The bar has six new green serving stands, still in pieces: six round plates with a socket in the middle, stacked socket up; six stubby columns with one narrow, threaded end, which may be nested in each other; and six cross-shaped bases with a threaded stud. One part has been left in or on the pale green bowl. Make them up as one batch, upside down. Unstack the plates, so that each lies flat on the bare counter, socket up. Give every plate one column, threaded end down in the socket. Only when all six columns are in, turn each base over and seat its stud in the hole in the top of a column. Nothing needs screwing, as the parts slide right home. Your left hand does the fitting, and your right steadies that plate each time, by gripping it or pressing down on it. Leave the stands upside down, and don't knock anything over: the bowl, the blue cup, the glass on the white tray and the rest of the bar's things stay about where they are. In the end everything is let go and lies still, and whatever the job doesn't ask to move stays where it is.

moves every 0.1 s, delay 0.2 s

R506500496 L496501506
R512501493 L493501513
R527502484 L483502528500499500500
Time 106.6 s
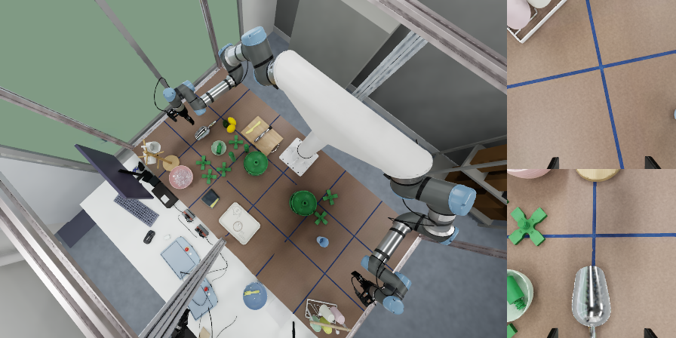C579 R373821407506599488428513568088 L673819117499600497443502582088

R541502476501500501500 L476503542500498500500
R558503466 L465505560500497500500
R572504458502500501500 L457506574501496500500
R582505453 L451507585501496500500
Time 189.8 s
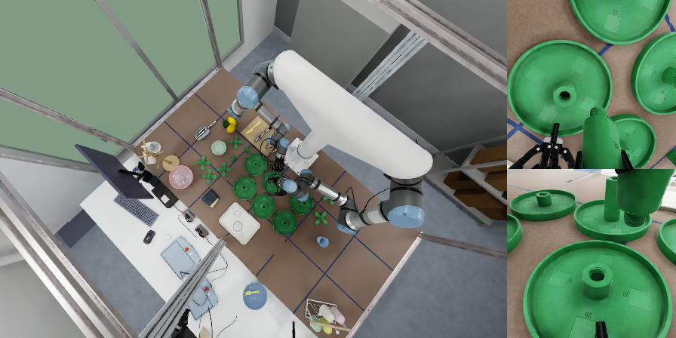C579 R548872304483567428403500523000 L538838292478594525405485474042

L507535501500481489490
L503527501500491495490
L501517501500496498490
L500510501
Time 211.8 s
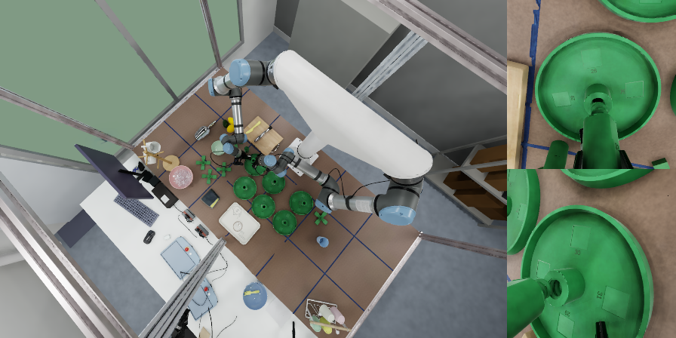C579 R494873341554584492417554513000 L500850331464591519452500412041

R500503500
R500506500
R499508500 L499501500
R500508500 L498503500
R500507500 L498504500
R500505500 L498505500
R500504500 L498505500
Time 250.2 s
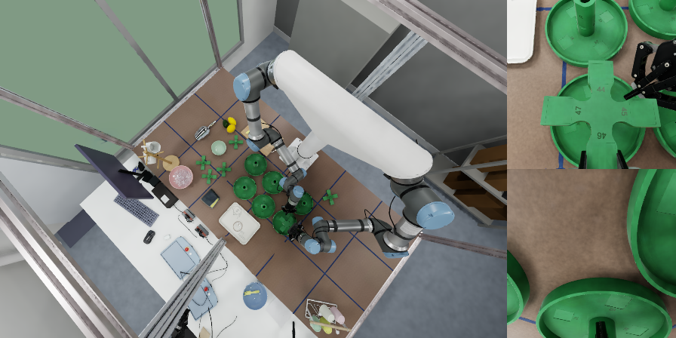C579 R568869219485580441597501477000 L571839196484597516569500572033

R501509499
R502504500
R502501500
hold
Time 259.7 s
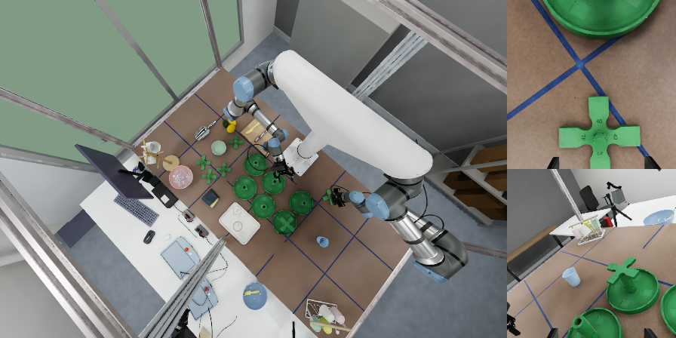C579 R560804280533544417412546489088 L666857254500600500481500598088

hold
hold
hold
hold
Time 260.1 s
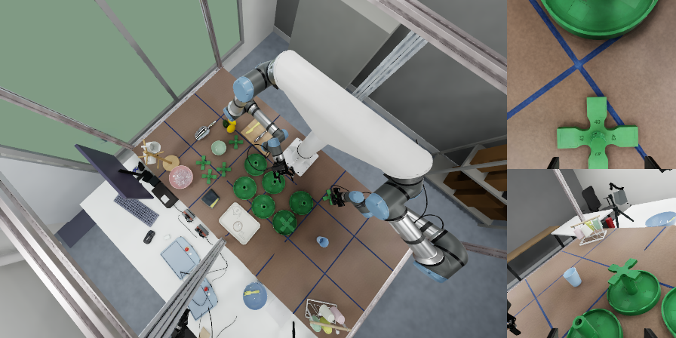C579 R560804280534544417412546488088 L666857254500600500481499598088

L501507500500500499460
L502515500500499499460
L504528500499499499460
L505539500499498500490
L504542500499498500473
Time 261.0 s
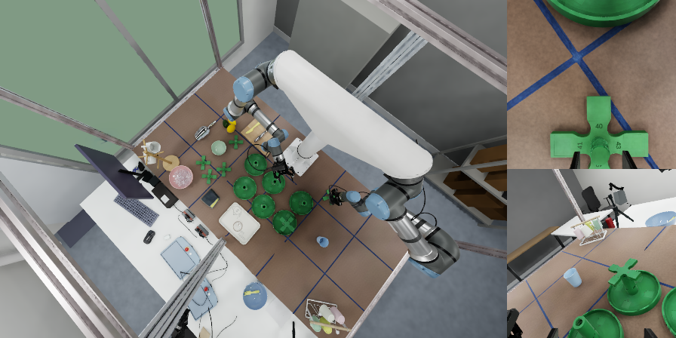C579 R560804280534544417412546489088 L667869255500600500480500598047

L500510500
L500505500500500500460
L500502500500500500460
L500501500500500500460
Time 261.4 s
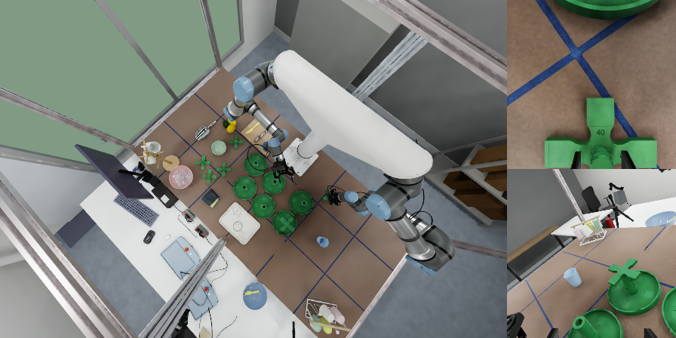C579 R560804280534544417412546489088 L667873255500600500479500598046

hold
L500492500500500500468
L500484500500500500476
L494468499501500500476
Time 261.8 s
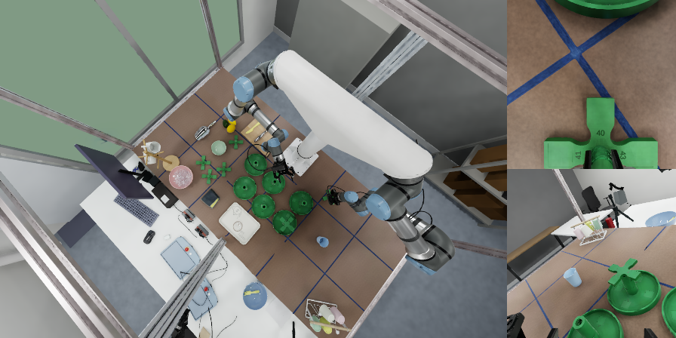C579 R560804280534544417412546488088 L667873255500600500479500598024

L488455499502500499476
L466448498505500497490
L446444498509500494490
L426444497512499492490
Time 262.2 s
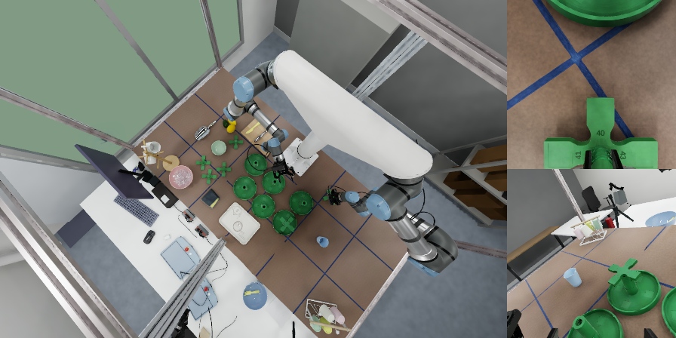C579 R560804280534544417412546488088 L665865255501600501479499598024

L412443498515499491490
L404443497516499490490
L400442497517499490490
L398441497517498490490
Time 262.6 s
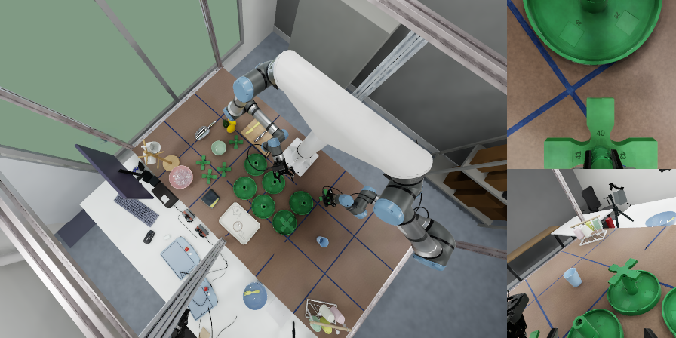C579 R560804280534544417412546488088 L647853254508599511478491597024

L397441497517498490490
L397441497517498490490
L397441497517498490490
L397441497517498490490
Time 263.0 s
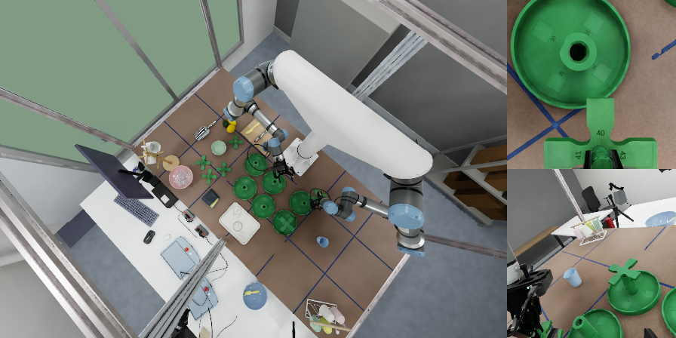C579 R560804280534544417412546488088 L620839254518595526476478595024

L397441497518498490490
L397441497518498490490
L397441498518498490490
L401444498517498490490
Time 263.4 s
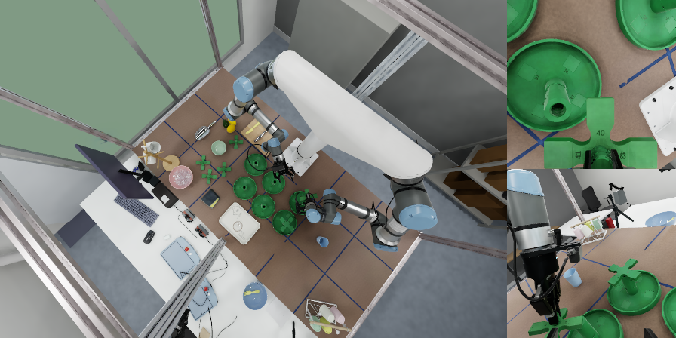C579 R560804280534544417412546489088 L598827254525589538473469591024

L405446499516498491490
L427464505512498493490
L448481510509498495490
L469492510506499497490
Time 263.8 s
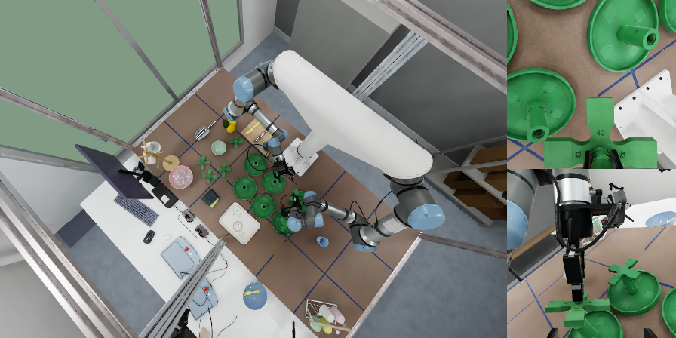C579 R560804280534544417412546488088 L573814254532580551468458585024

L484499508503499498490
L492500505
L497501503
L499501502
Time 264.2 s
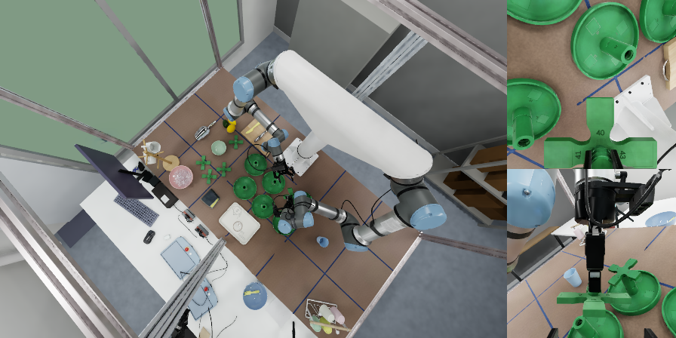C579 R560804280534544417412546488088 L568813255533577554467456583024

hold
hold
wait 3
R503503493500500500467
R507506487500500500467
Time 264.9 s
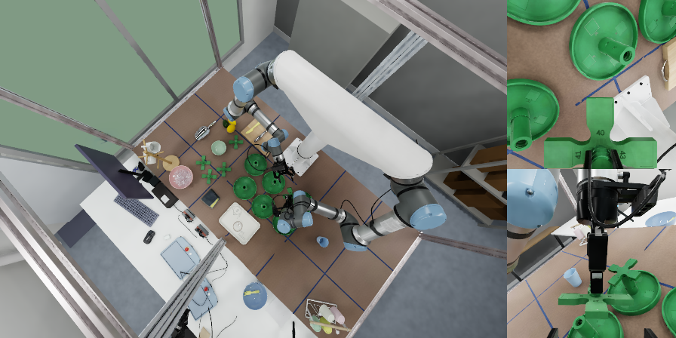C579 R560804280534544417412546489088 L567813256534577554466456583024

R511510477500500500467
R514513470
R515514468499500499481
R515515467
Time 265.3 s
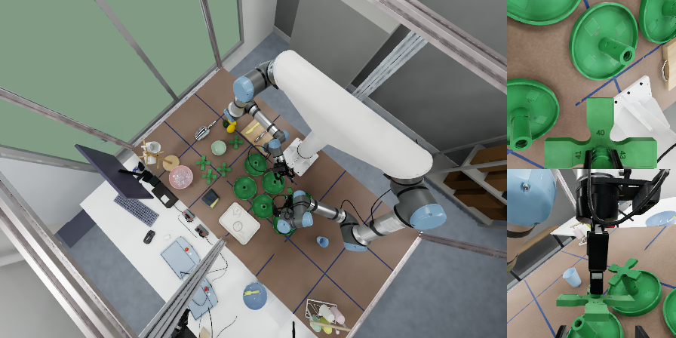C579 R562806276534544417412546489057 L567813256534577554466456583024

R512512473
R510509479
R506505486
R504503492
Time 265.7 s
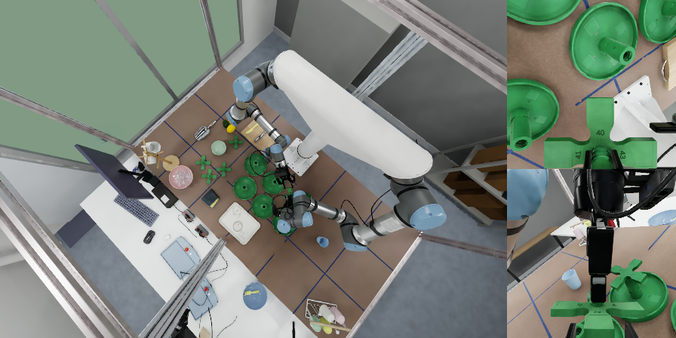C579 R565810269534543416412547489054 L567813256534577554466456583024

R502501495500500500460
R501499497500500500460
R501499498500500500460
hold
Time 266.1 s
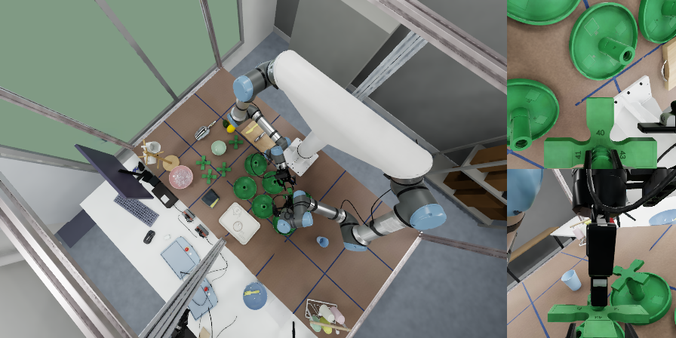C579 R566810267534543416412547489047 L567813256534577554466456583024

R500499499500500500460
R500499500500500500467
R500499500500500500467
R500499500500500500467
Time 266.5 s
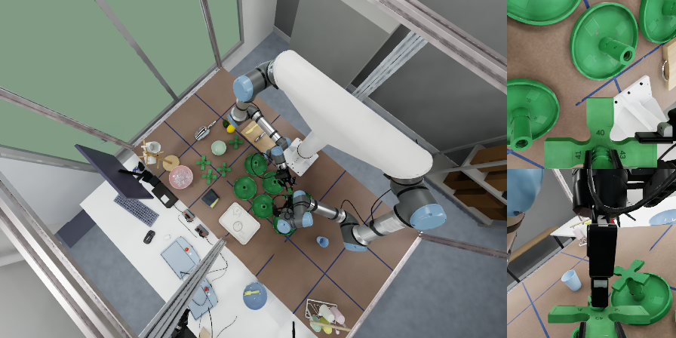C579 R566810267534543416412547489033 L567813256534577554466456583024

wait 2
R503506505 L500499500500500500524
R505512509 L500499500500500500524
R493515514507501495490 L500499500500500500524
R481519518514502490490 L500499500500500500524
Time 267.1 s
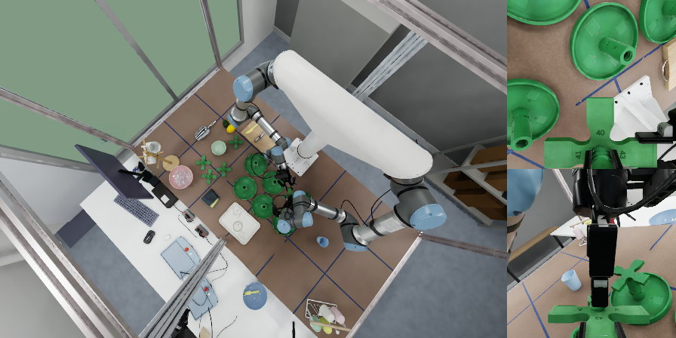C579 R566810267534543416412547489033 L567813256534577554466456583024

R461517513529504480490 L497493495500500500517
R443511506540507472490 L494487491
R443508488551509465490 L493475479500504502500
R447505473558511461490 L493465469499507503500
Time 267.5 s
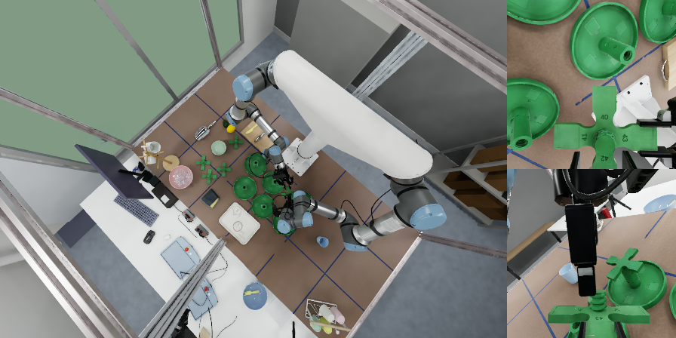C579 R561815270537551422418557498033 L567812255534577554466456583048

R466503451561511459490 L515465453495524510500
R483501433562512458490 L536468440492540516500
R503499419558511461490 L553474433488556523540
R518497411554510465490 L562479430486566528540
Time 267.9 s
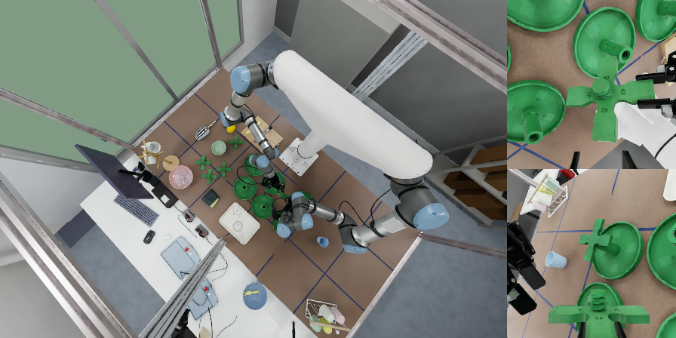C579 R550817262552567447442573535033 L568805247536580549478456587048

R529496413545508470490 L562485432483571531540
R536498418538506475490 L557489436482574534540
R536503438527504482490 L548492445479573536526
R534508456518503488490 L540495454478572537512
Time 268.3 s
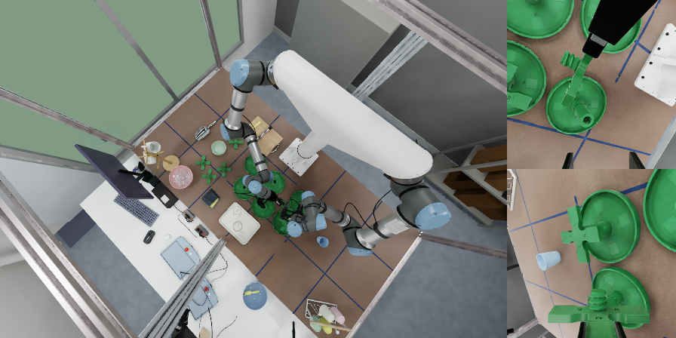C579 R556817238571566473469563572033 L584800229531594514546472584083

R525508474511502493490 L529498466475568539500
R516507486506501497490 L519500475474566541500
R511505494503500498490 L506503487471561544500
R507503498 L496505498470557547500
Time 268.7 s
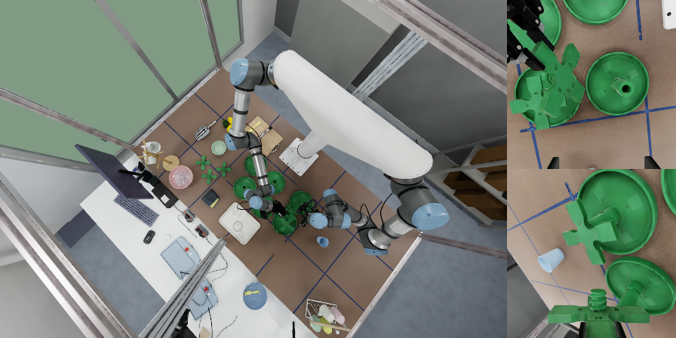C579 R561819229575563479475556579033 L592801218498599486589508545088

R504502500 L483510509470549547500
R503502501 L473515517470544548500
R503502501 L469519515476534540500
R502501501 L468523511482525532500
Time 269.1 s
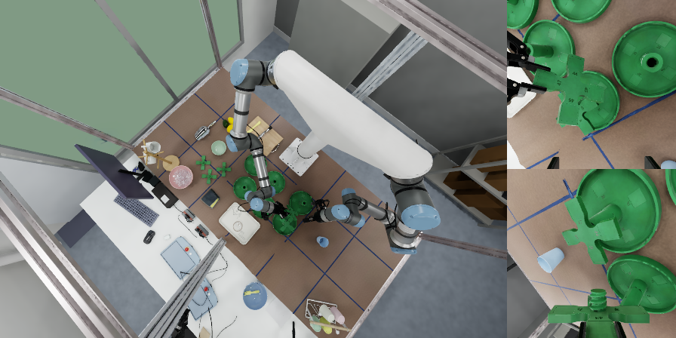C579 R562819229575562480475555580033 L589804218459587474590543502088

L477519507488516523500
L487514503493508514500
L494509501496504507500
L498505501498502503500
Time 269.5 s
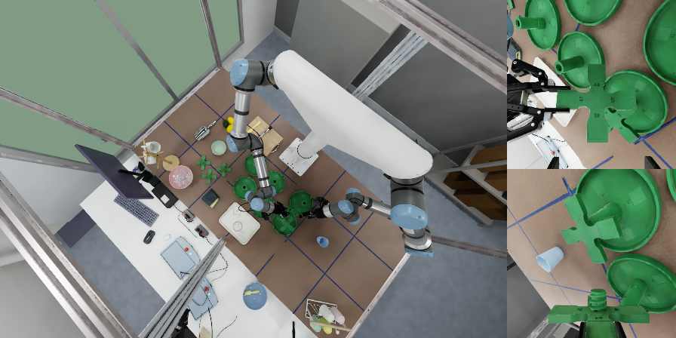C579 R563819229576562480475555580033 L583808220436572473577561482088

L499503500
L500502500
hold
hold
